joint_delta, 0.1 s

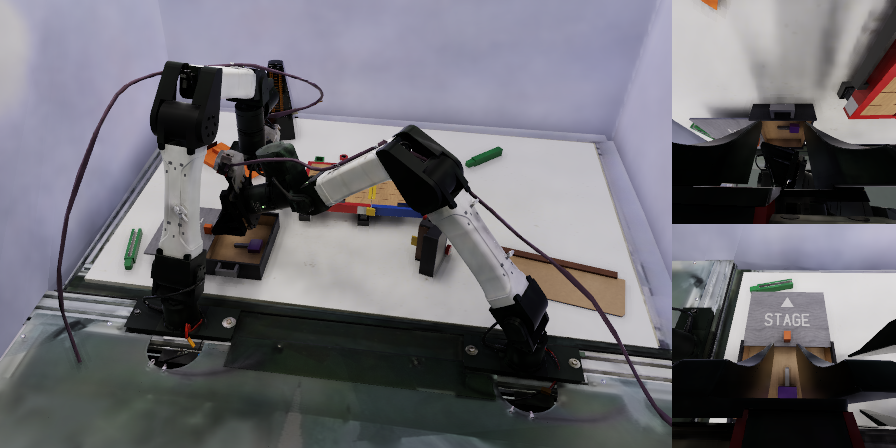R joints 65 134 94 19 -24 -9, 212 294 72, 0 94 -34, 100 0 0, 34. L joints -8 111 87 -65 1 -7, 326 253 71, 1 0 -100, -1 -100 0, 66. Camera -714 -79 863, 77 11 -63, 14 -99 0

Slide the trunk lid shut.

R499498499500504501501 L497500497498496495501
